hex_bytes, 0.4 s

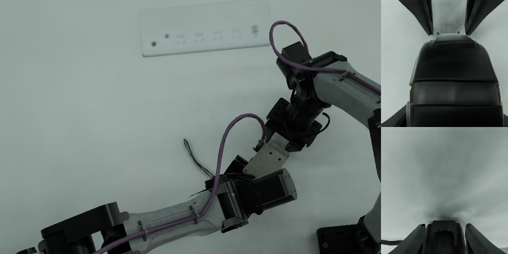R 184 1029 187, -29 87 -40, 81 0 -59, 35. L 133 1012 121, 30 87 40, 81 -1 -59, 48. Camera 1053, 0 98 21, 100 0 0

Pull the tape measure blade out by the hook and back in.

7F87F97FC80080080098F800800800800800800F38
